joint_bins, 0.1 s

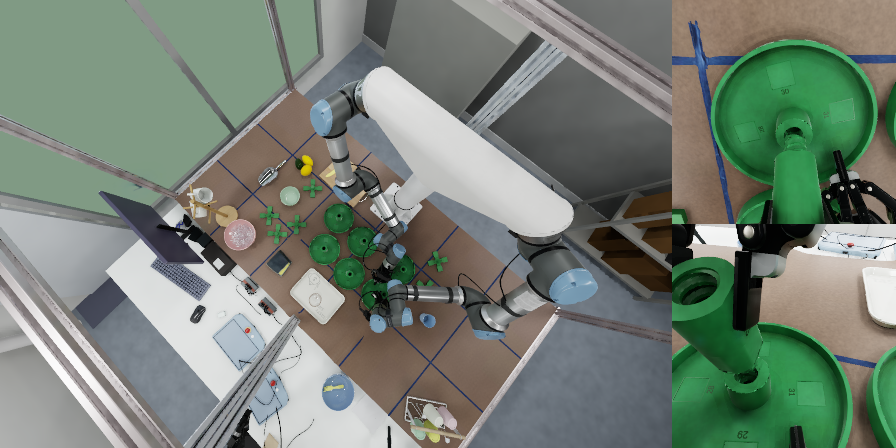R joints 11 -18 38 -45 53 61, 477 224 27, 72 18 -67, 25 -97 0, 0. L joints -51 -128 -85 -67 -140 -33, 504 284 127, -41 1 -91, -1 -100 0, 41. Camera 554 -51 1503, -13 -12 -98, -67 74 0

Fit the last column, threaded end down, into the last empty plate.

128 128 128 128 128 128 0 128 128 129 127 128 127 3
